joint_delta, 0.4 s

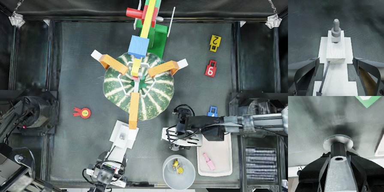R joints 7 6 33 33 47 85, -136 -135 59, -42 7 -91, -17 -98 1, 27. L joints -46 30 5 -135 -88 46, -164 109 74, 74 -27 -62, -33 -94 1, 62. Camera 0 -2 853, 9 0 -100, 1 -100 0

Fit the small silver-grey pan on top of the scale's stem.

R502481499489509509482 L500500500500500500501
